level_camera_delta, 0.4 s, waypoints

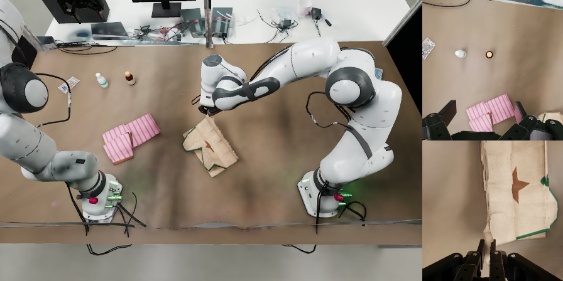R -21 953 608, -5 100 -2, -86 -5 -50, 11. L -502 598 837, 3 100 6, 99 -4 12, 88. Camera 1099, -2 90 43, 100 2 0

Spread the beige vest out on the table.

R498503502499499500489
